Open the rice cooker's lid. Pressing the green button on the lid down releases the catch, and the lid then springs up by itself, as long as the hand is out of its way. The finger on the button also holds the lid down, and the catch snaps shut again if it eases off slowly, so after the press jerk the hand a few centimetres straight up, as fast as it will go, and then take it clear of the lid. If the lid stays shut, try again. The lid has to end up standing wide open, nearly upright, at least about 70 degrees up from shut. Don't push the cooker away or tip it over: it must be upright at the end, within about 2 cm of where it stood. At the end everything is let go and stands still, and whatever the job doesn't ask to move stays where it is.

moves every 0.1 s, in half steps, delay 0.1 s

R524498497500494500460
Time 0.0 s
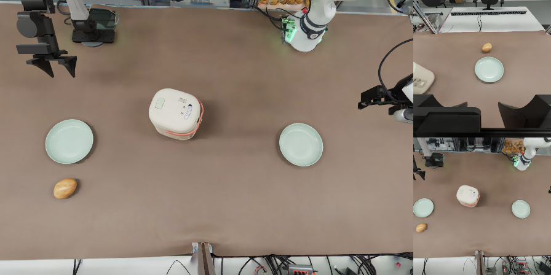C575 R370720364503568427400501497075

R547496495498488499460
R588494492497476498460
R613496487497472498460
R639498484498466499480
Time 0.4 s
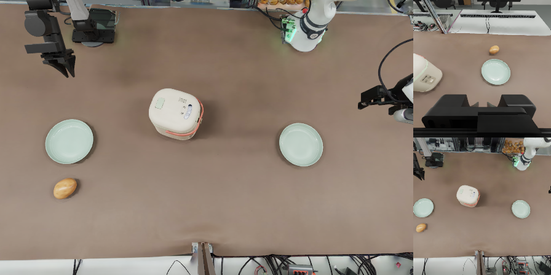C575 R380718364512566426401501485011

R652506480500464500500
R660512478500462500500
R664514479500462500500
R660516481500462500500
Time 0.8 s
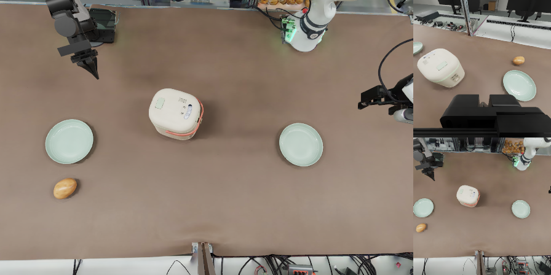C575 R408716361532562429408502460000

R658518482501462503500
R641520485501466503500
R629522484501466503500
R596522490501474503500
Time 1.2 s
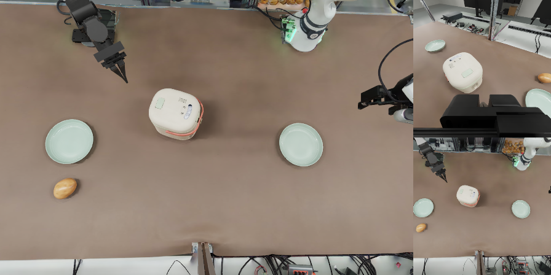C575 R434715358547560435419501442000

R572522491501478503500
R541522497502486504500
R522522496502492504500
R513522499504496505500
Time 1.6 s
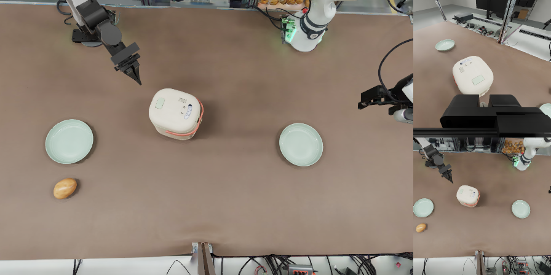C575 R444716357553559439425500434000

R510524500505496503500
R510524500505496503500
R510526500505496503500
R507524500505498503500
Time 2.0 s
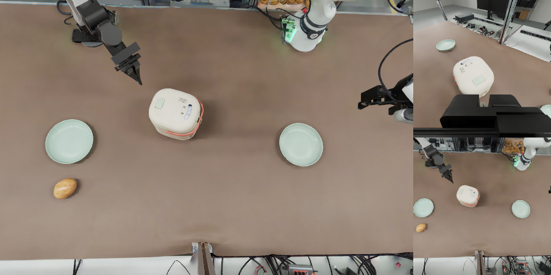C575 R444716357554559440425500433000

R504516501
R502506501
hold
hold
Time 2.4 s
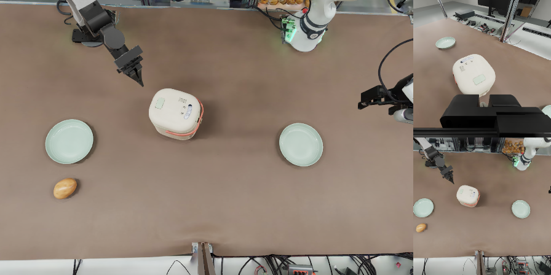C575 R445718357553561441426500433000

R523506480490500493500
R548508458483500486500
R566528446479502481500
R567558444482504483500
R547578459490504490500
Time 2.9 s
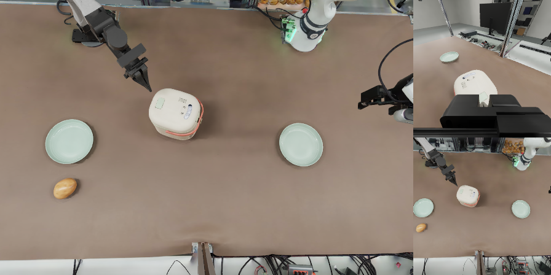C575 R456713348562541434427499431000

R528586473499506497500
R503580488504508501500
R493566495505508503500
R486564503508508506500
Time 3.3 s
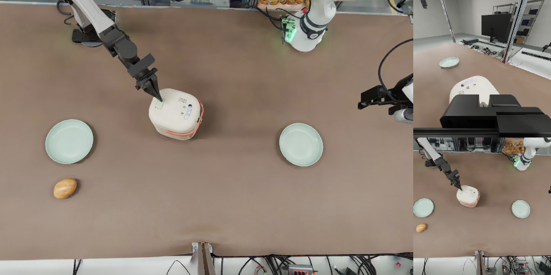C575 R464720343565533432428499431000

R486566503508506506500
R486570503508506506500
R485574504508506506500
R463420530531506526500
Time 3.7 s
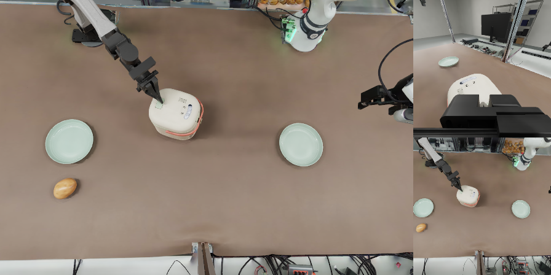C575 R464725343565533432428499431000

R464326528541506535500
R459256532528506524500
R449314521495506497540
R416428537491506492540
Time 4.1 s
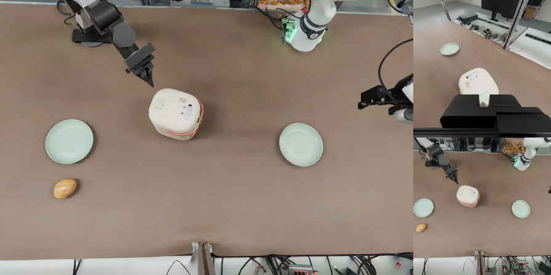C575 R457699350556559442428500431004

R410508543500506500540
R410516536503506502540
R441502523500504500531
R464492517498502499519
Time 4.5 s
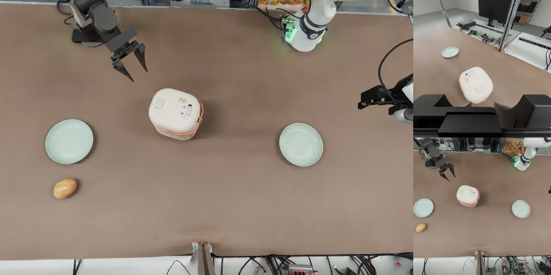C575 R446697356555557440426500433062

R479492510
R481496506
R480498508
R480496508
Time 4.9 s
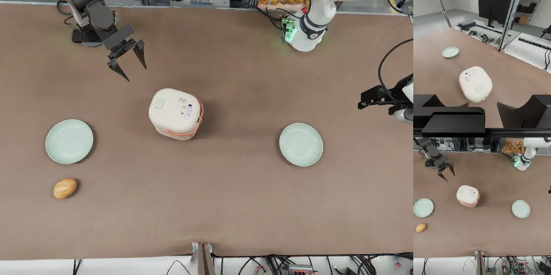C575 R445696357556557440426500432070

R482494505
R489492502
R494496501
hold
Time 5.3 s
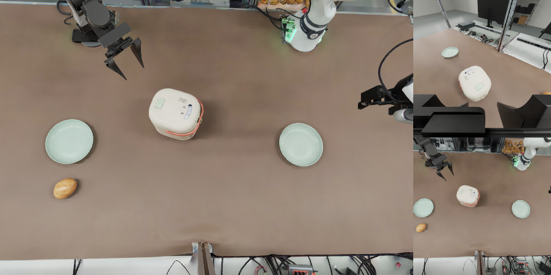C575 R443695357555556439426500433070

R498504499
hold
hold
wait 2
R514518490497500498460
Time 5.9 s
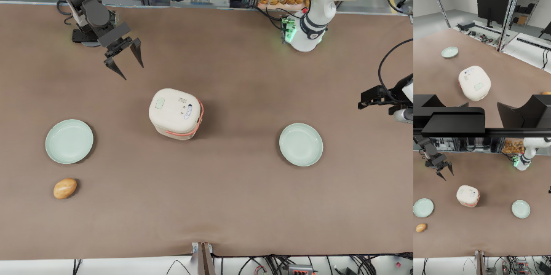C575 R443695357555556439426500433070

R528534480495500494460
R545560470491500492460
R557576466491500492461
R562588465491500492482
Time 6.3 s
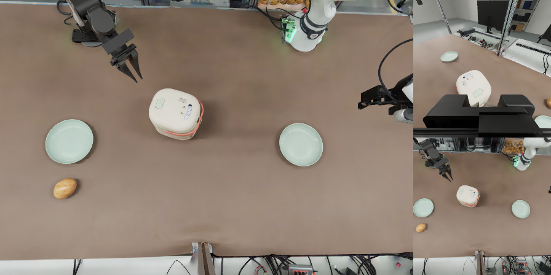C575 R447700352558548435426500433009

R569596467492500490500
R563612468496502495500
R554630471503504499500
R539624478508504503500
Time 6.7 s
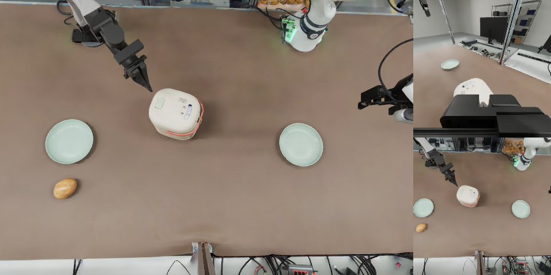C575 R457709345564534431427499432000

R529606486508504503500
R519582494508504503500
R514572497508504503500
R512572501508504503500
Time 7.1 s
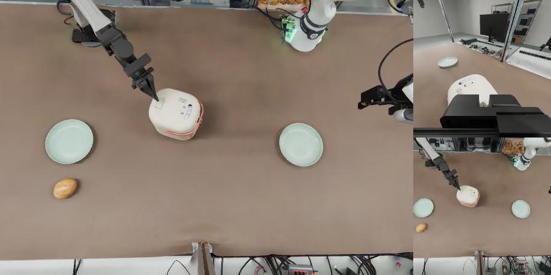C575 R460720343564534431427499432000

R512576501507504505500
R511580502508504506500
R511582502510502507500
R488424528531502526500
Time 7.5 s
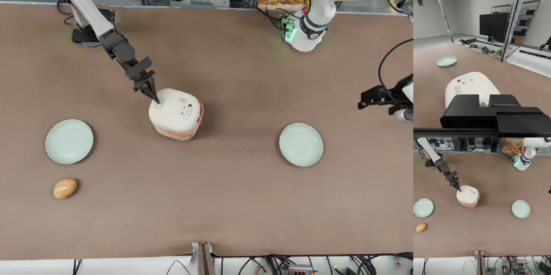C575 R460725343564533430427499432000

R488328528543502536500
R482266534529502525500
R475328519497504498540
R441440533491504492540
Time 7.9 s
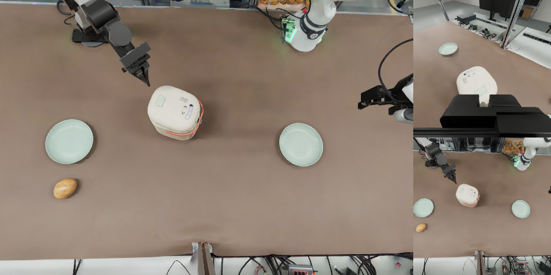C575 R454699351555559441427500432004

R434518537500502500540
R434524533503502502540
R464504517498500499531
R488494511497498498519
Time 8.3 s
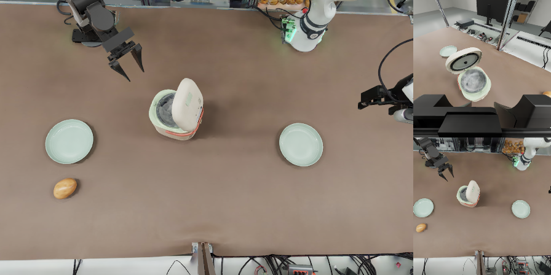C575 R443698356554558439425500434062

R501492506
R504500505
R503500502
R503500502
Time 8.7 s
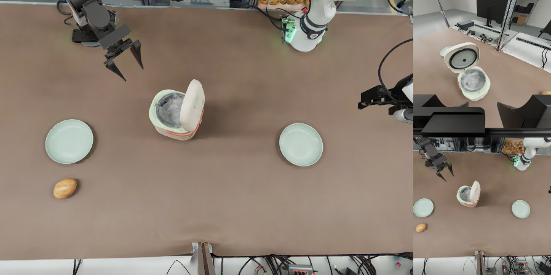C575 R442697357554557438425500434070

R503496502
R503496502
R503498502
hold
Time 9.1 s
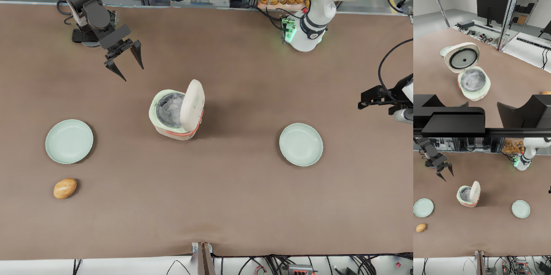C575 R442697357555557438425500433070

hold
hold
hold
hold
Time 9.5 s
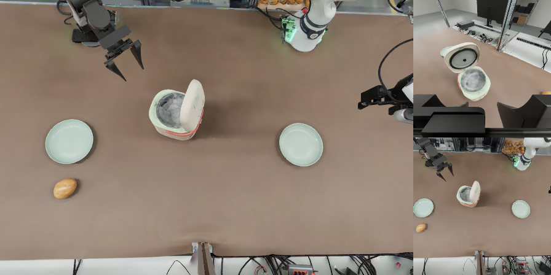C575 R442697357555557438425500433070

hold
hold
hold
hold
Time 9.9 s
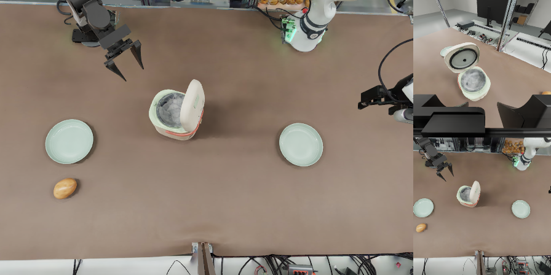C575 R442697357555557438425500433070

done
